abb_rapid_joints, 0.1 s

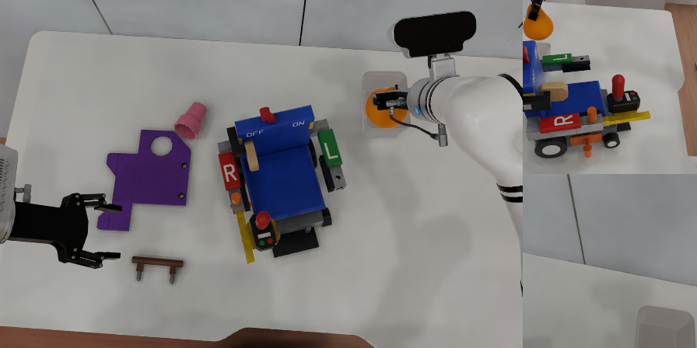R joints 54 102 -87 -73 -150 -88 195, 518 -186 198, 46 7 -88, 18 -98 1, 38. L joints -18 -82 71 81 87 108 -104, 285 231 240, 5 -68 -73, -100 -7 0, 61. Camera 160 18 920, 30 1 -95, 2 -100 0
T_ROB_R: MoveAbsJ [53.7,102.3,-87.3,-72.7,-149.8,-87.7,194.7], vmax, fine, tool0;
T_ROB_R: g_MoveTo 37.8;
T_ROB_L: MoveAbsJ [-17.6,-81.9,70.7,81.2,86.9,108.1,-104.2], vmax, fine, tool0;
T_ROB_L: g_MoveTo 60.8;

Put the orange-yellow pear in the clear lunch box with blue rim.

T_ROB_R: MoveAbsJ [56.0,104.0,-87.2,-60.1,-153.2,-77.1,195.5], vmax, fine, tool0;
T_ROB_R: g_MoveTo 32.7;
